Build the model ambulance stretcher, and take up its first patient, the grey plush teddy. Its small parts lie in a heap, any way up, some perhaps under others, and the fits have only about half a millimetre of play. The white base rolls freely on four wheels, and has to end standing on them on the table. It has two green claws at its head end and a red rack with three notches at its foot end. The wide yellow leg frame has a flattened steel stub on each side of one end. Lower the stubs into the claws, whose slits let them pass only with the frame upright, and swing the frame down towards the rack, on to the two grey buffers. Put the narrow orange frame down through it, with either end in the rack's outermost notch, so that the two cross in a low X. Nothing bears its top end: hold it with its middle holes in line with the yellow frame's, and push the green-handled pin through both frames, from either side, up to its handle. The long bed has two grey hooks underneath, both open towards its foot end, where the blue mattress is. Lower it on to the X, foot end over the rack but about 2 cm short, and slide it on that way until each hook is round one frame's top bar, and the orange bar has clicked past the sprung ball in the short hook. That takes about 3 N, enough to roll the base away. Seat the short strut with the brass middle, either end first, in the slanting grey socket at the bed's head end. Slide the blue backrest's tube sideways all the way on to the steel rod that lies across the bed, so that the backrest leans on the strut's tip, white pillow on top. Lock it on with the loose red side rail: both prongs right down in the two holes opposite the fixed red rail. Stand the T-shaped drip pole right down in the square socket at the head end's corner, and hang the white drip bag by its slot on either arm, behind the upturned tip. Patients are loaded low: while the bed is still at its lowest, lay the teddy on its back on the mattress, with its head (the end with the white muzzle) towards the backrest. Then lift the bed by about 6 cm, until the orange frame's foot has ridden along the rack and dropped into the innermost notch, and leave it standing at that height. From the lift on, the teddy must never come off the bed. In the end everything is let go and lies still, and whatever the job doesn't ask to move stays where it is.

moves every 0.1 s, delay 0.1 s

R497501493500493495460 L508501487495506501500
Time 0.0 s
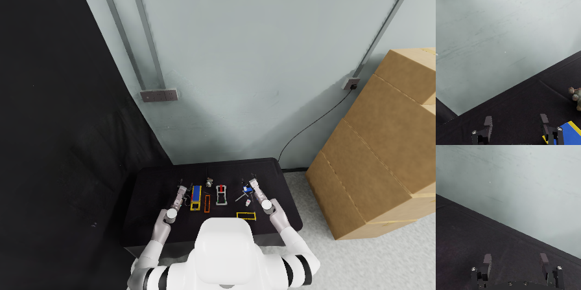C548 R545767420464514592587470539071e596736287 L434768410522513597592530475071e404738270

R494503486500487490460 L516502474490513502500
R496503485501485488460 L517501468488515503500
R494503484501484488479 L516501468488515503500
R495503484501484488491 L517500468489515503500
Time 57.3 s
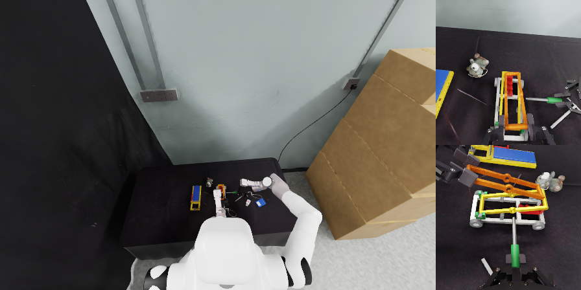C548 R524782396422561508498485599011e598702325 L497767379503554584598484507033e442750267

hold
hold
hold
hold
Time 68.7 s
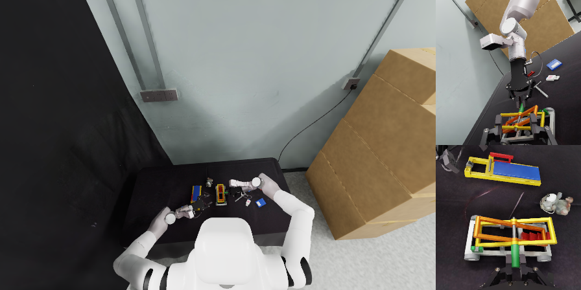C548 R507782396422562508497483599011e591704329 L477763375592501540530561427041e392723285

L491501502508513512500
L490500503508513512500
L491500503508513512500
L491501502508512513500
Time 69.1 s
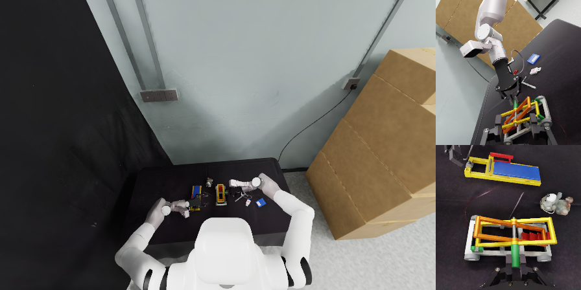C548 R507782396422562508497483599011e591704329 L473764375597514522504573432041e393719292

L491501502508511514500e502493514
L491500502507511514500
L492499503507511513500
L492500503507511514500
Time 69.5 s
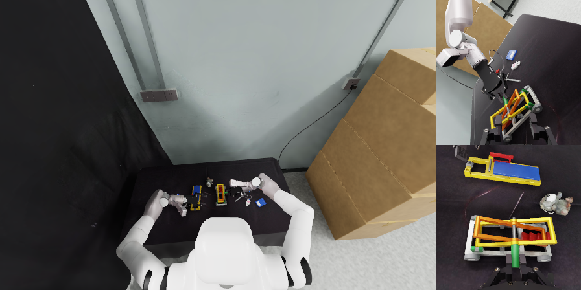C548 R507782396422562508497483599011e591704329 L469765375594532508478578441041e393716298

L492502501507511515500
L492502501507511515500
L493502501506511515500
L493502501506510515500
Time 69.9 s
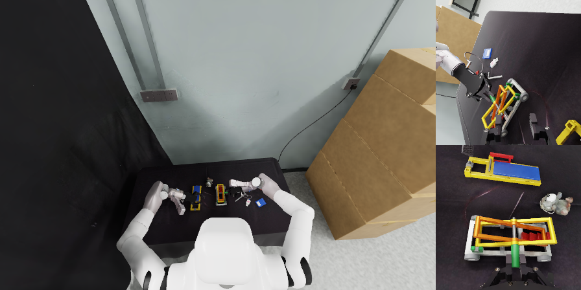C548 R507782396422562508497483599011e591704329 L465767375585553497452575454041e394711303

L493502501506510516500
L493504500506510516500
L494504501505509516500
L494505500505508517500
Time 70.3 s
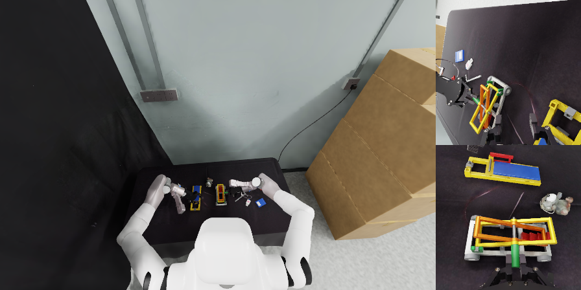C548 R507782396422562508497483599011e591704329 L461770375569572492430564467041e394707306

L494505500505508517500
L494505499505508517500
L494506500505508518500
L494506500504508517500
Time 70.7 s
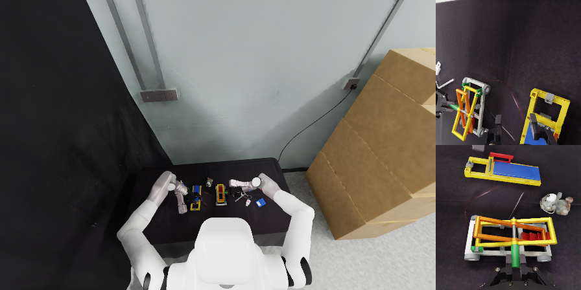C548 R507782396422562508497483599011e591704329 L457773375547588492413545480041e395703309

L494507500504507517500e502481512
L494507500505507518500e502478512
L493506499504507517500
L495505499503506514500
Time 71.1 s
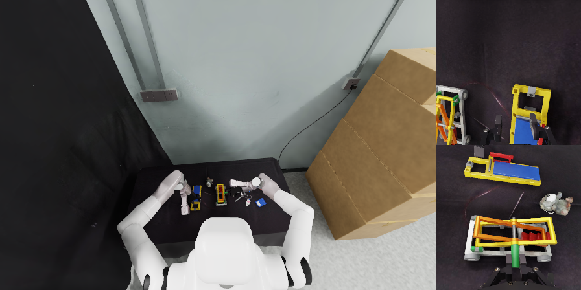C548 R507782396422562508497483599011e591704329 L453776375523597495403523490041e396697313

L496505499503505512500
L497504500503504511500e505483510
L497504500503504511500e506479512
L493503501503505512500
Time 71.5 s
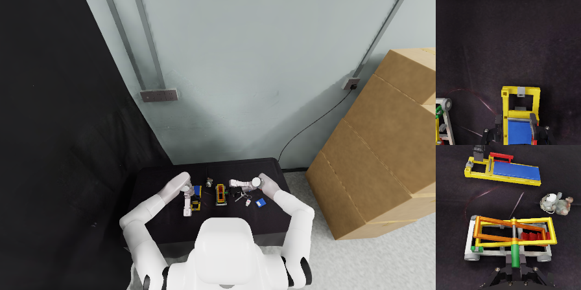C548 R507782396422562508497483599011e591704329 L451778376507600499400507496041e399694316

L497503500502504508500
L501501499500502503500
Le501492503
Le500492502
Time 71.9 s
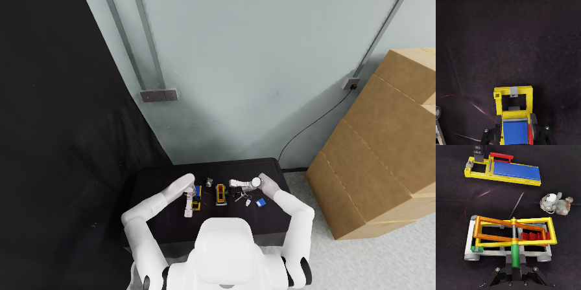C548 R507782396422562508497483599011e591704329 L450779375500600500400500499041e400691318

hold
hold
hold
hold
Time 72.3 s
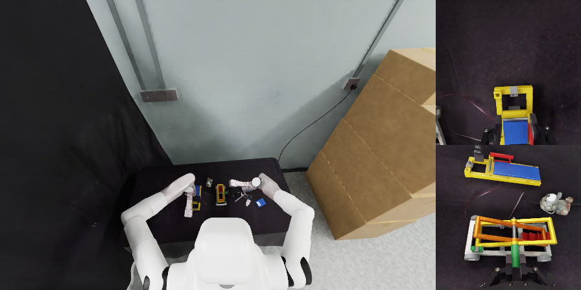C548 R507782396422562508497483599011e591704329 L450779375500600500400500499041e400690319

hold
hold
hold
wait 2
L500500500500500500529
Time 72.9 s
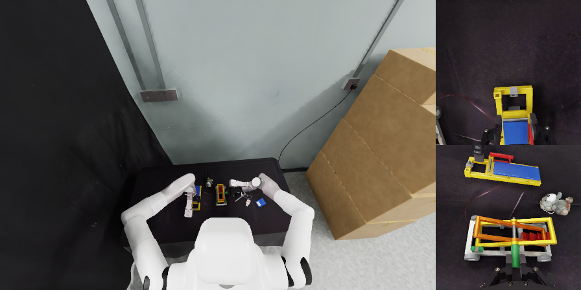C548 R507782396422562508497483599011e591704329 L450779375500600500400500499041e400690319

L500500500500500500529
L500500500500500500519
hold
hold
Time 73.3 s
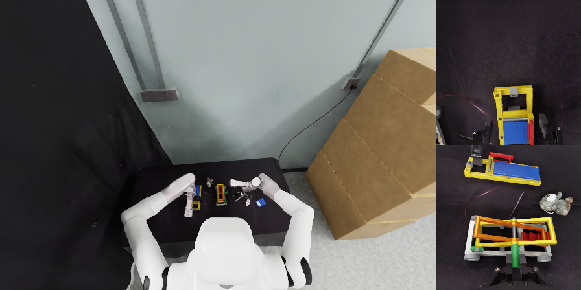C548 R507782396422562508497483599011e591704329 L450779375500600500400500499069e401690319

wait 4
L500510500
L500518500501500500500
L499520497
L499513497e502498502
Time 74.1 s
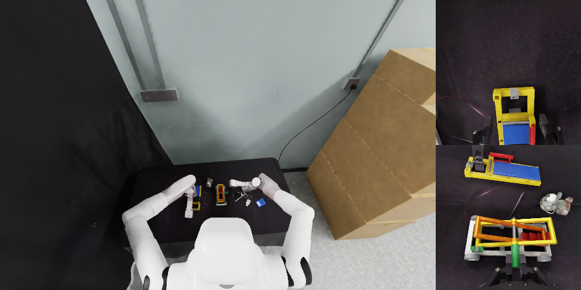C548 R507782396422562508497483599011e591704329 L450784376500600501400500499070e401691319

L500511498e503495504
L498509500
L499508500
L500508499
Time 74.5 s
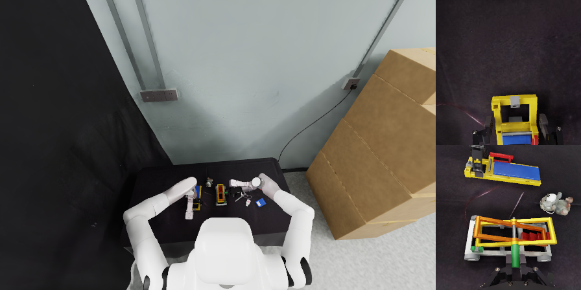C548 R507782396422562508497483599011e591704329 L450787376500600501400500499070e402691320

L500508499
L499508499
L499508498
L500507498
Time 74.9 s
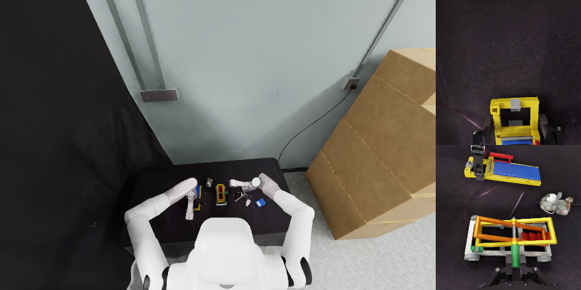C548 R507782396422562508497483599011e591704329 L450790376500600501400500499070e403692320

L500504498
L500502499
hold
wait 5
L500500500500499500481
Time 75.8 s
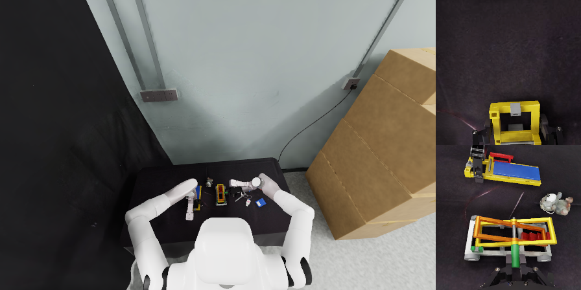C548 R507782396422562508497483599011e591704329 L450791375500600501400500499070e403693320

L500500500500499500481
L500500500500500500487
L500500500500500500488
L500500500500500500487
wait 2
L500493500
L500487500
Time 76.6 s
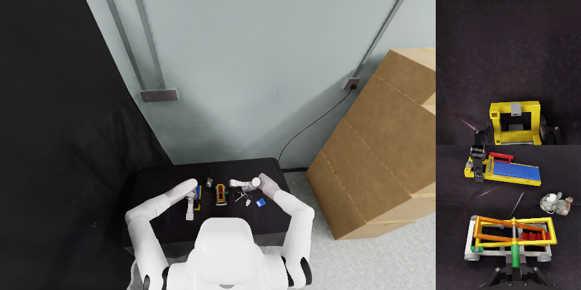C548 R507782396422562508497483599011e591704329 L450790375500600500400500499064e403692320

L500476502
L501469503
L501478504
L500491503
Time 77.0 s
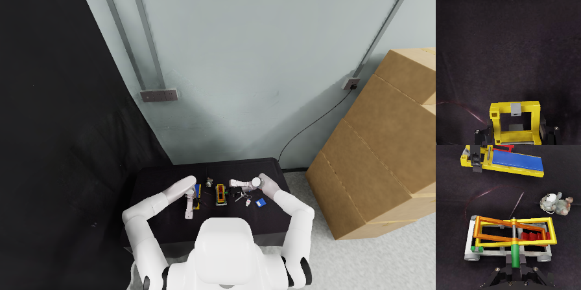C548 R507782396422562508497483599011e591704329 L450783375500600500400500499064e401689320

L500498501
L500498501
L500498501
L500498501
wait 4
L515497498
L529494495
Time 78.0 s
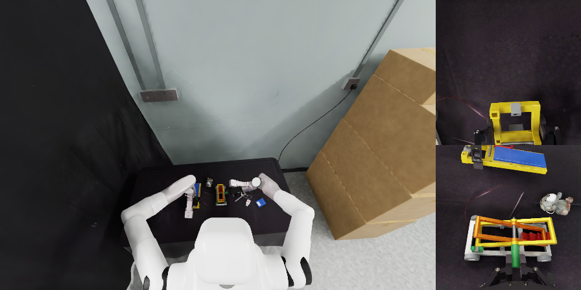C548 R507782396422562508497483599011e591704329 L451781375499600500400499498064e402688320

L539492494
L525494497e512487511
L525495497500499500490e514484511
L527493496
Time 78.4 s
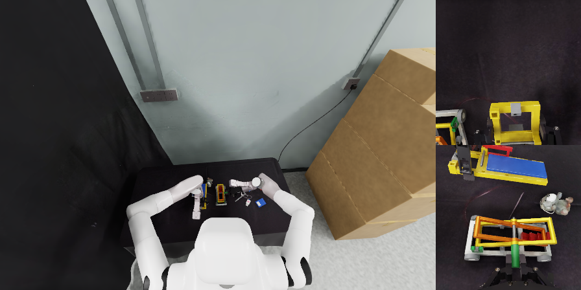C548 R507782396422562508497483599011e591704329 L463779373500600500400500497064e407686324

L536492494
L524496496
L525495496e517485510
L530494495e522481512
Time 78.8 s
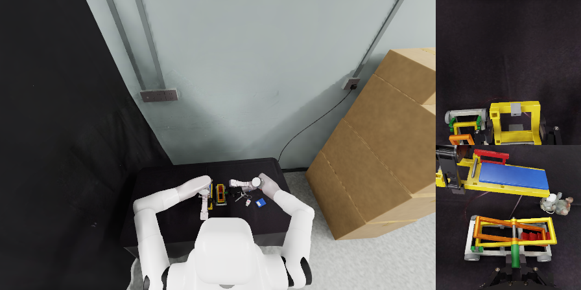C548 R507782396422562508497483599011e591704329 L475776370500600500400500496064e414683328

L535492496501500500490
L522495497
L519496497e517488506
L522495497e521485507
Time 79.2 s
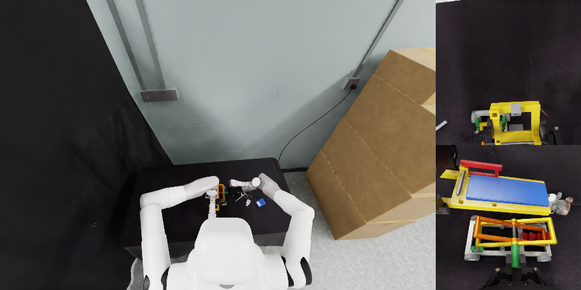C548 R507782396422562508497483599011e591704329 L485774368501600500400501496064e421679331

L521495499
L516497500
L513498499
L510498499e513488503
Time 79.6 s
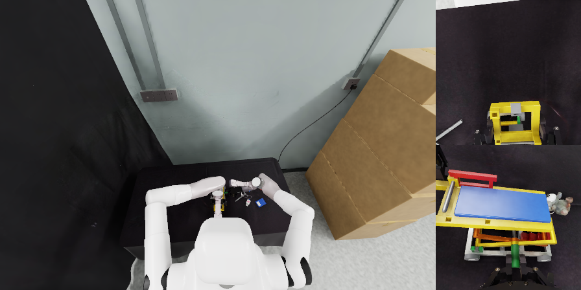C548 R507782396422562508497483599011e591704329 L493772367500600500400500497064e427675333

L506502502500499497490e507489501
L500504507501499496490
L499507506501499496490
L500507505500499495490
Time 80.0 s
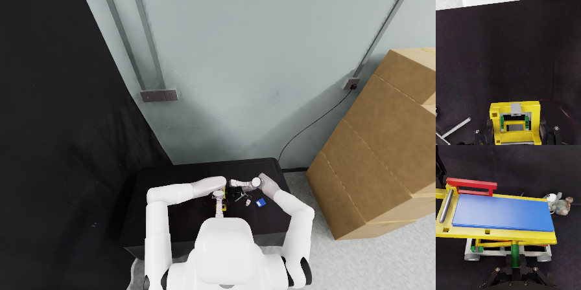C548 R507782396422562508497483599011e591704329 L495773368506600501400506496064e428673333

L501508504500500494490
L500507505500499495490
L500505502
L500502501
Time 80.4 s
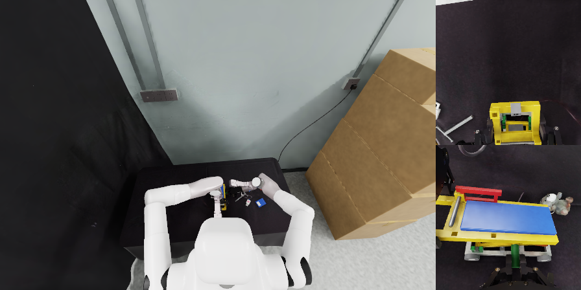C548 R507782396422562508497483599011e591704329 L496775369512599501401512496064e426675333

hold
hold
L500505501
L499509501501500499490
L499509501
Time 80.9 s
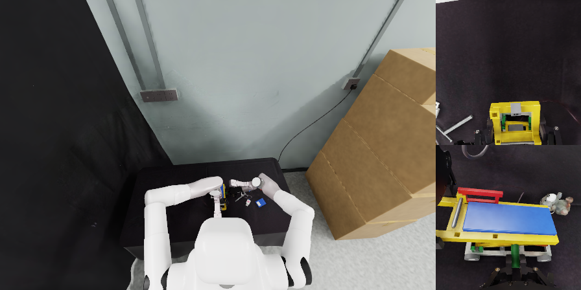C548 R507782396422562508497483599011e591704329 L496777370513599502401513496064e426676333

L499507499
L501504500
L502503500
L502502500
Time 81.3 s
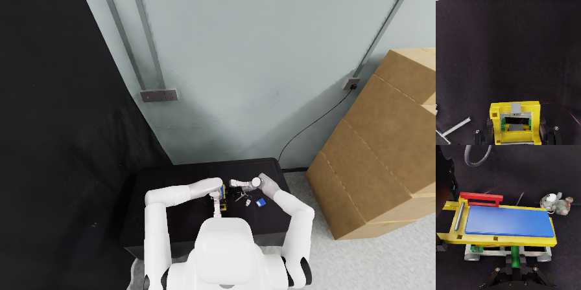C548 R507782396422562508497483599011e591704329 L496778370513599502401513496064e426677333

L502501500
L501502500499500504490
L500503500499500507490
L501504500500500508490
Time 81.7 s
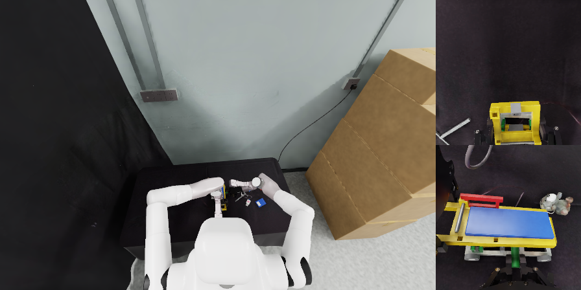C548 R507782396422562508497483599011e592704329 L496779370508600501400508496064e429677333

L500504500500500509490
L500503504499500505490
L500502508
L499501507
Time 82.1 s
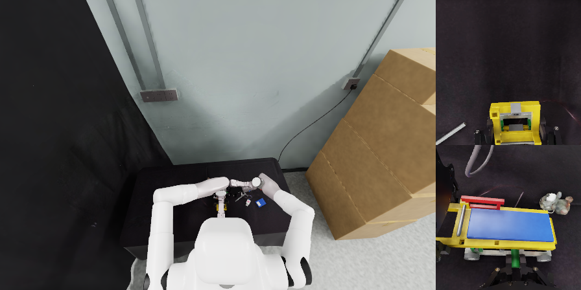C548 R507782396422562508497483599011e592704329 L496779371500600501400500496064e434677334

L499501505
L499501506
L500501505
L500501505
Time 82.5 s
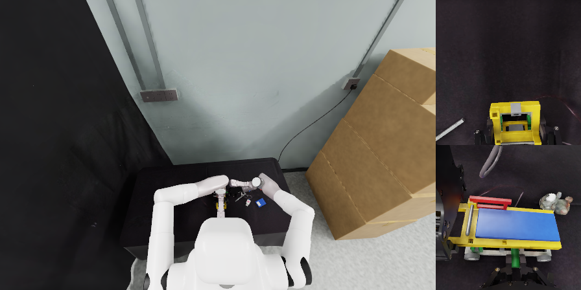C548 R507782396422562508497483599011e592704329 L496779374500600500400500496064e435678335

L499501507
L499501505
L500501502
hold
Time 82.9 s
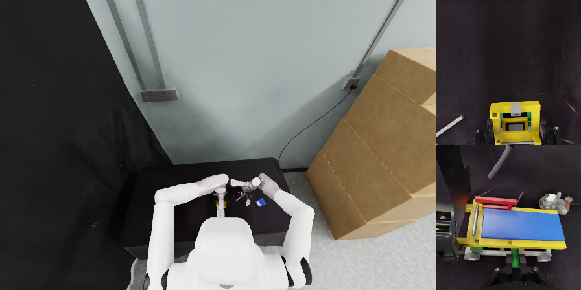C548 R507782396422562508497483599011e592704329 L496779375501600501400501496064e436678335

hold
R499500499
R498500499 L500501500
R498500499
R497500500
R498500500
R499500499
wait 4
R500500500500500500514 L500500500500500500514
R500500500500500500510 L500500500500500500507
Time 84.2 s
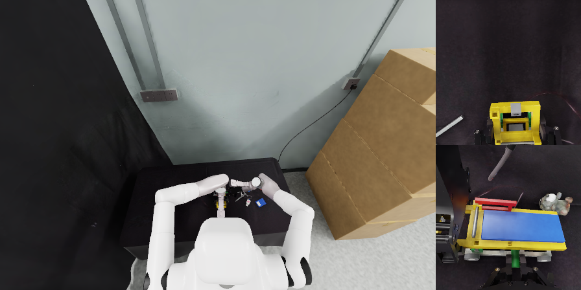C548 R507782396422562508497483599013e591704329 L496780375500600501400500496064e436678335

R500500500500500500507 L500500499500500500506
R502501501
R502501501
R502501501
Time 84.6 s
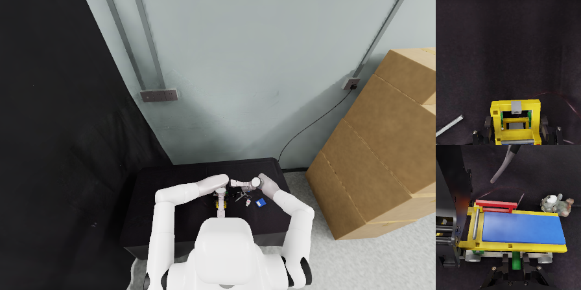C548 R506782396422562508497483599021e592703329 L496780375500600501400500496070e436678335

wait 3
R505496501 L500493500
R510491501 L500487500
R518486503499503498500 L498480500499497498500
R525484505497507495500 L495476497498493495500
R524489508495511493500 L491484496496489492500
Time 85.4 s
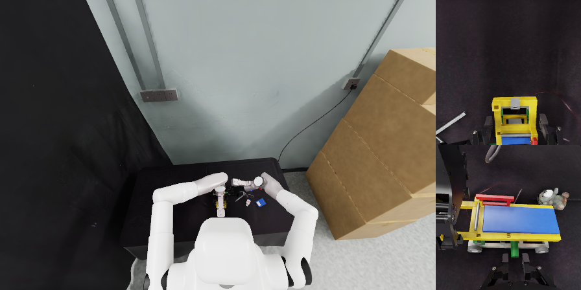C548 R514779396425565510501486599021e596700327 L495773374504600498400504491070e432676334

R520495509495513492500 L489494494495487490500
R518499507494513491500 L488501493494485490500
R519499507494513491500 L488503491493485489500
R519499507495513492500 L488504491494486489500
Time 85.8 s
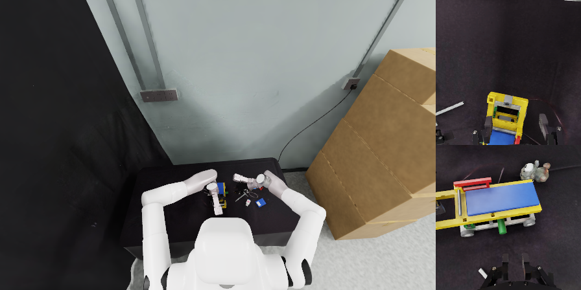C548 R522778399435574517518493598021e601696325 L491772372517598493405514473070e422676331

R520499507494514491500 L487504491494486489500e472505488
R520500507494514491500 L489503491493486489500e474505487
R518498508494513491500 L486503492493485490500
R518499508494513491500 L487504491494485490500
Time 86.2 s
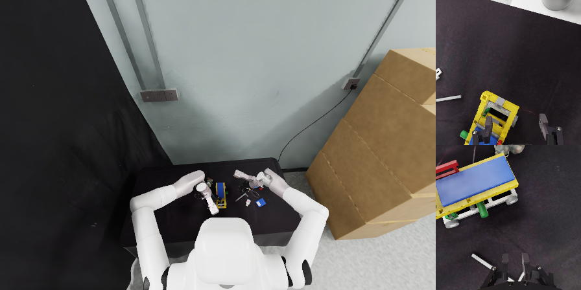C548 R532780402452585521540500592021e602693325 L486773368536592489418526449070e409679326

R517498509495513492500 L488504491494485490500
R517499508494513492500 L488503491493486490500
R518499509494514491500 L488503491493486489500
R517498510495514491500 L488503491494485489500
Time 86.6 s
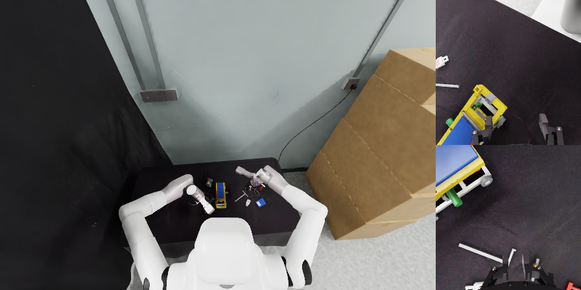C548 R541780404468593520558502582021e600692327 L481774365552585490435532431070e399682318

R518498509494513491500 L488504491493485489500
R518499509494513491500 L488503491493486489500
R518499510495514491500 L487504491494486490500
R509498506497508495500 L487503491494485490500
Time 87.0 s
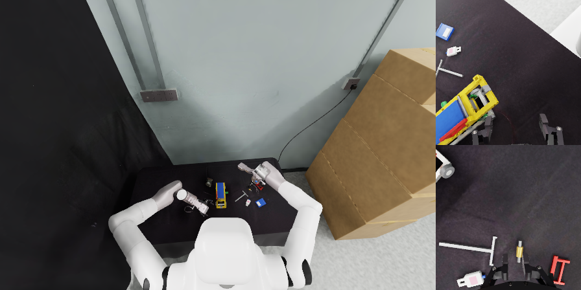C548 R550781407486598516573500568021e596692330 L476775361566575495456533416070e390686310

R500498503 L488503491493485489500
R498498501 L488504491493486489500
R498499500 L487504491493486490500
R498499500 L487504491493486490500
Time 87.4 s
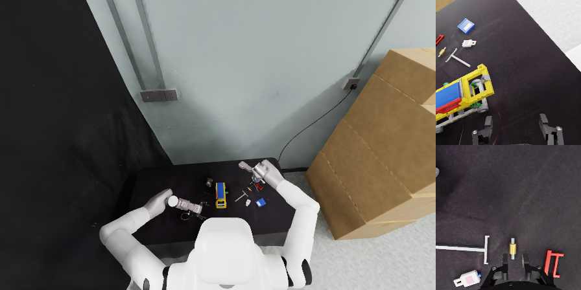C548 R550781408487598516574499567021e594692332 L471776358577563503480529406070e384689301

Re499492502 L488504491494485490500e489510475
Re499490503 L488505490494485490500e490510475
R502499501 L488504490493486489500
L487504491493486489500
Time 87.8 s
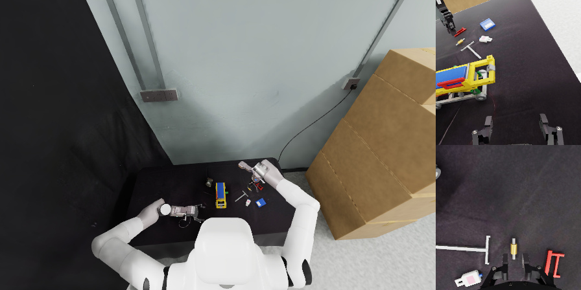C548 R550780408487598516574499567021e593690332 L467777355585551515505521402070e380692292

L486504492493485490500
L491504493496492495500
L494504492496494495500
Re499490503 L494502495496491493500
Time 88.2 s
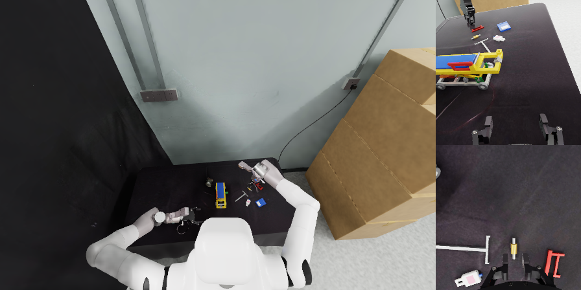C548 R550780408487598516574499567021e593689332 L463777354587543525521513403070e378693286

Re498490503 L491504493496491494500
R502500501 L496503494497495497500
L496503496497496497500
L496501496497494495500
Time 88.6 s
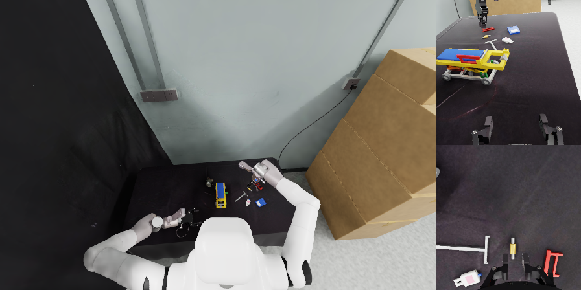C548 R550780408487598516574499567021e593688333 L461777352587538531531506405070e377694283

L493504495497493495500
L493504494497493495500
Re498491503 L496503496497496497500
Re498491502 L498502498
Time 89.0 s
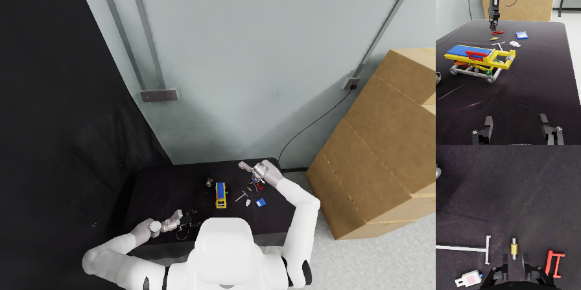C548 R549781408486598515574500567021e593687333 L458778351586534538540500408070e377695282

R503499501 L500501499
hold
hold
hold
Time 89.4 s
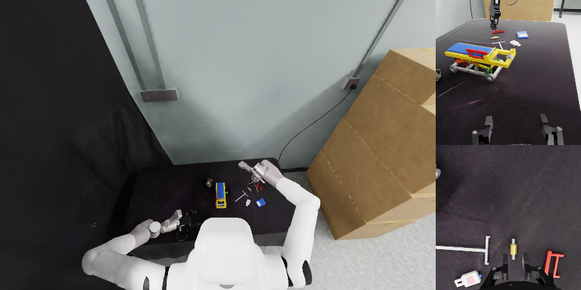C548 R550780408487598516574499567021e593686333 L458778350586534537540500408070e376695281

hold
hold
hold
hold
